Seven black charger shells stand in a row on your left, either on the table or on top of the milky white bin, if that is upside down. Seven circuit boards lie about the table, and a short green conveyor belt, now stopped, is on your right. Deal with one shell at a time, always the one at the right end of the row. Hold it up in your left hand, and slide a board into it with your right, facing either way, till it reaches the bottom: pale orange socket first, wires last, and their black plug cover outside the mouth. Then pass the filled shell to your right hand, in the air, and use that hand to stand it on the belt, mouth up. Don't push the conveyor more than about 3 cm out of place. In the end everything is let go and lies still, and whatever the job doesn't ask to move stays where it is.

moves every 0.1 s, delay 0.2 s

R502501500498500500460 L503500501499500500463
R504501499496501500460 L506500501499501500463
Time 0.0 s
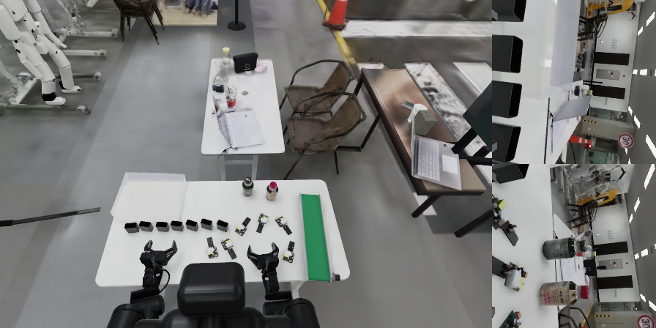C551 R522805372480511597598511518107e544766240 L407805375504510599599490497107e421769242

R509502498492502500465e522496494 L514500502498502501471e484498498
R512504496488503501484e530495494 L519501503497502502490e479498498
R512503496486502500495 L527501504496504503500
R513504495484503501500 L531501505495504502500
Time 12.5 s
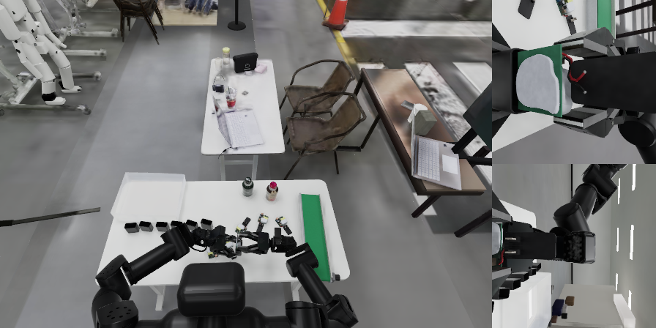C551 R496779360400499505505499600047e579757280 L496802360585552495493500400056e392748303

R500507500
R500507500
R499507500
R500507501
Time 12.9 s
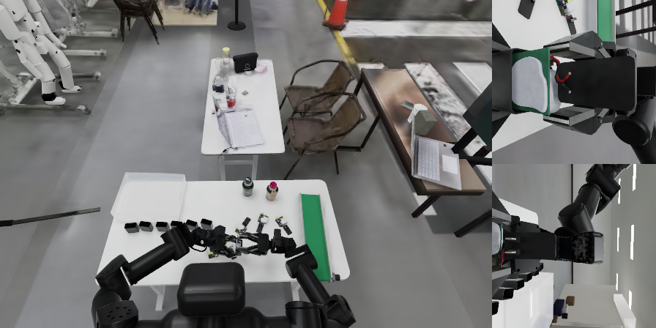C551 R496783360400499505505499600047e577758281 L496802360585552495493500400056e392748303

R500507501
R500507501
R500507500
R500505500
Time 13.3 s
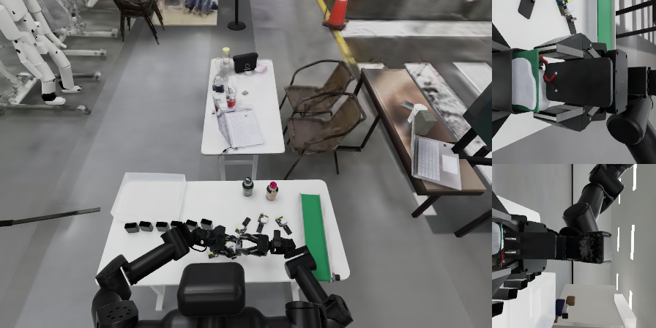C551 R496786360400499505505499600047e575759281 L496802360585552495493500400056e392748303

hold
hold
hold
hold
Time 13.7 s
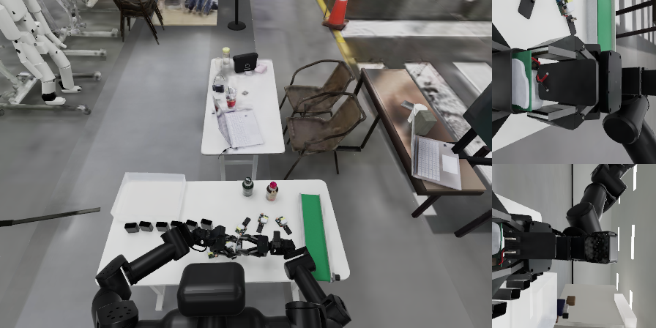C551 R496787360400499505505499600047e574759281 L496802360585552495493500400056e392748303

R500499500500500500530
R500499500500500500530
R500500500500500500526
R500500500500500499509
hold
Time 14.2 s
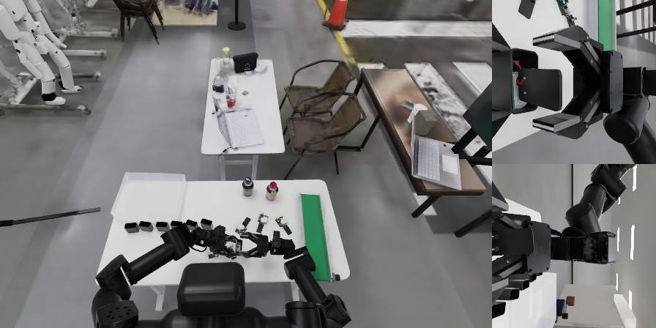C551 R496787360400499505505498600074e574759281 L496802360585552495493500400056e392748303

hold
hold
hold
R500501500499500496500
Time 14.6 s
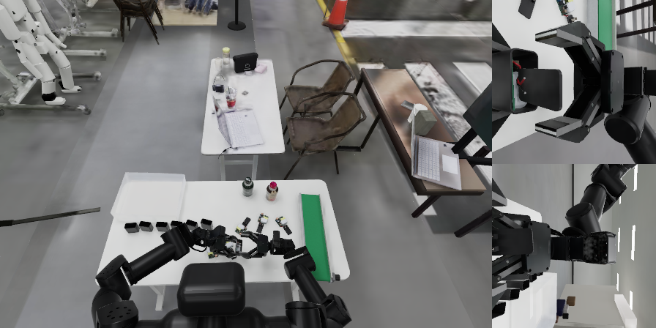C551 R496787360400499505505498600075e576758281 L496802360585552495493500400056e392748303

R500501500499500491500
R500501500499500486500
R499502499498500482500
R498502498498499481500
R498501499499499481500
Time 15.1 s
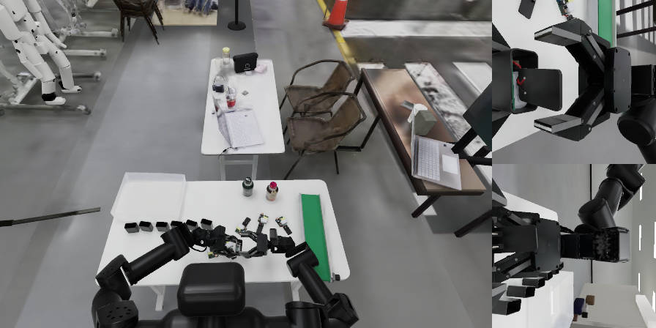C551 R496789360403523506506500600075e583754282 L496802360585552495493500400056e392748303

R498502500499499481500
R498502500499499481500
R498502500499500482500
R498502500499500482500
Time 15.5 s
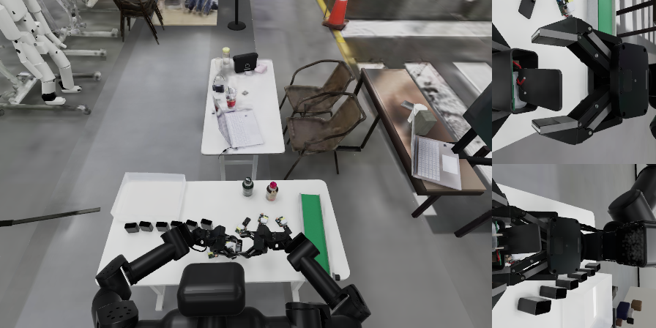C551 R495791360412546505506500600075e588748285 L496802360585552495493500400056e392748303

R498502500499499481500
R497501500499499481500
R497501500499499483500
R495501500499499485500
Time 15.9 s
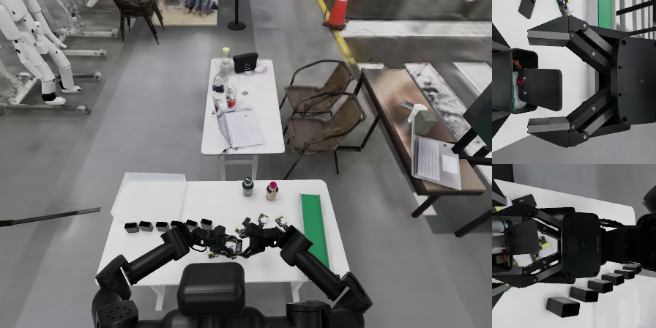C551 R496794360428570505507501600075e589745291 L496802360585552495493500400056e392748303

R495499501500499491500
R495496500
R498498500
hold
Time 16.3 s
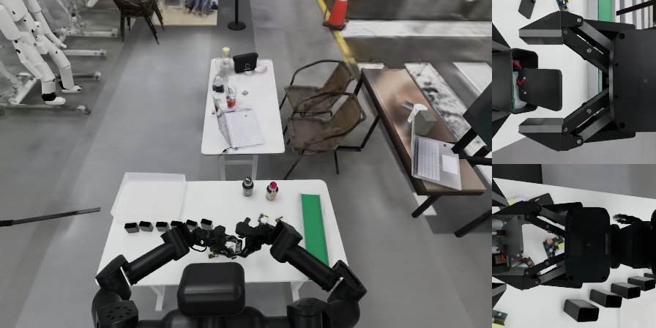C551 R495794360439579504506500600075e587743297 L496802360585552495493500400056e392748303

hold
R499500500500500501460
R499500500500500501460
R500500500500500500460
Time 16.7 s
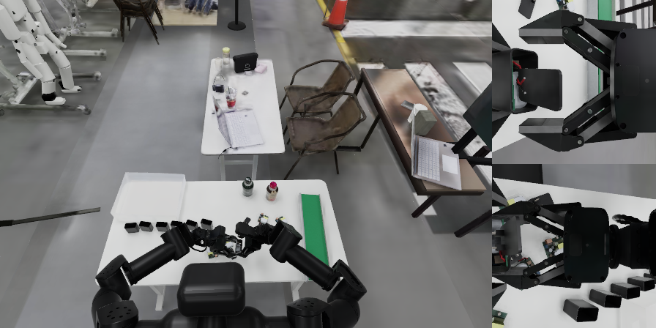C551 R495794360439579504506500600065e587743298 L496802360585552495493500400056e392748303

R500501499500500500460
R500501499500500500460
R500501499500500500460
hold
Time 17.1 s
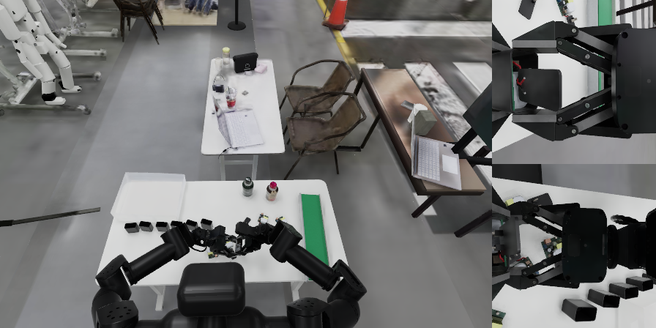C551 R495794360438579504506500600055e587743298 L496802360585552495494500400056e392748303

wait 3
L499499500500500500516
L498499500500500500516
R504500500 L492495501500500500513
R508499500 L485494503
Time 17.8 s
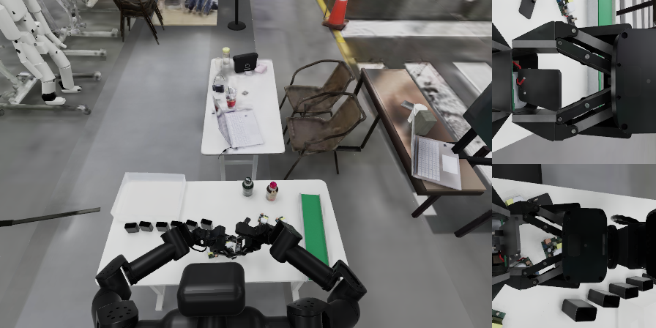C551 R495794360439579504506500600055e587743297 L497801359586551494493500400066e391747303

R517498502500503500490 L479493506500497500500
R523498504500505500490 L476493508500494501500
R528498510500508500490 L478498508500491501500
R531498513500510500490 L482500508500490501500
